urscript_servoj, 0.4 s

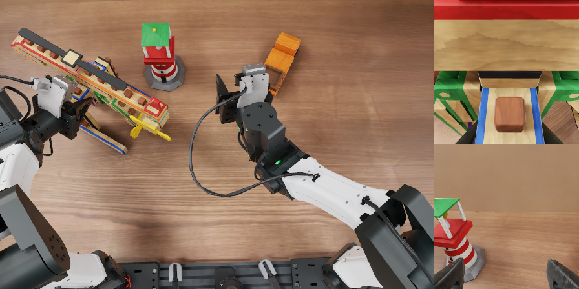R joints 38 90 41 37 22 12, 401 -27 200, 95 25 -20, 23 -96 -13, 61. L joints 27 94 49 -2 50 39, 394 312 133, 75 -47 -47, -53 -85 -1, 31. Camera 27 25 885, 31 -2 -95, -3 -100 1
servoj([0.6566, 1.5793, 0.7221, 0.6460, 0.3759, 0.2121]) # right
rq_move(90) # right
servoj([0.4794, 1.6367, 0.8520, -0.0281, 0.8762, 0.6887]) # left
rq_move(171) # left

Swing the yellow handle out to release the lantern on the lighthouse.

rq_move(87) # right
servoj([0.4814, 1.6394, 0.8494, -0.0333, 0.8757, 0.6908]) # left
rq_move(122) # left
